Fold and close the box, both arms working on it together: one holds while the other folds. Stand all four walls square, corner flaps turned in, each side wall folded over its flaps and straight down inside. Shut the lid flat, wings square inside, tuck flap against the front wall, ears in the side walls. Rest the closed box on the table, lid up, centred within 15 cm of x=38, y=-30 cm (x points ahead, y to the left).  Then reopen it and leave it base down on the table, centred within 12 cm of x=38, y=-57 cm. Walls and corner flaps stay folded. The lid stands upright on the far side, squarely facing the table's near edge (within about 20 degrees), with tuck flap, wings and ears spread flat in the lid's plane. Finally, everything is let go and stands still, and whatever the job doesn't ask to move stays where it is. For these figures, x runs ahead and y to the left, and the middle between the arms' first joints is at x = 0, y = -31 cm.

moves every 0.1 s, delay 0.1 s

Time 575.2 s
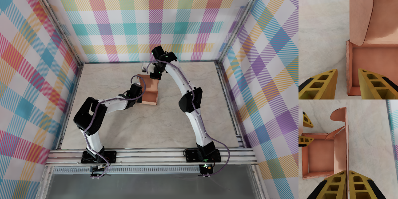C559 R502699413462589524513479597001 L476725395508574567599501487033

hold
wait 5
L501503503499500500494
L501508506497500500494
L501512508497500500494
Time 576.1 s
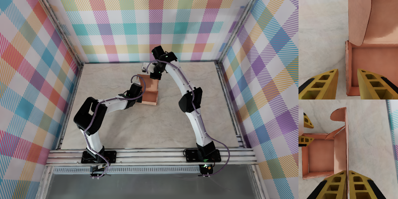C559 R502699413462589524513479597001 L477725396509574567599501486028

L500513506497500501500
L500512504497500501500
L501509503
L501508503
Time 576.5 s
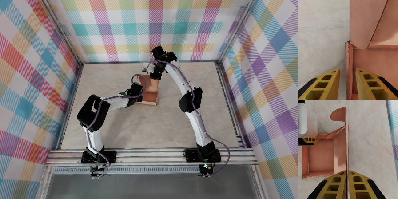C559 R502699413462589524513479597001 L477729398508576565599501486025

L500508502500500500493
L501509502500500500493
L501506503501500499492
L502503503
